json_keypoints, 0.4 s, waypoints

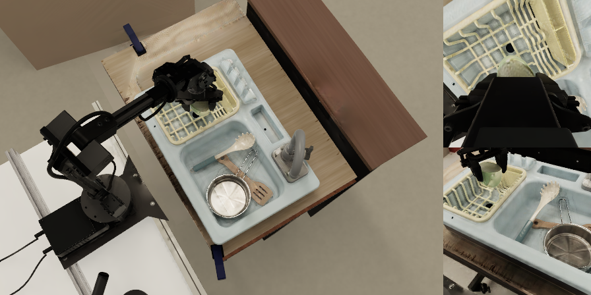R 273 65 137, 0 1 -100, 86 -50 0, 43. Camera 110 -278 1031, 16 25 -96, 84 -54 0
{"arm": {"points": [272.4, 64.1, 257.1, 245.5, 80.7, 137.1, 300.0, 49.1, 137.1]}}

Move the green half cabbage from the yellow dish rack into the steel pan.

{"arm": {"points": [246.1, -34.4, 264.2, 232.8, -16.3, 144.0, 263.2, -52.0, 144.4]}}
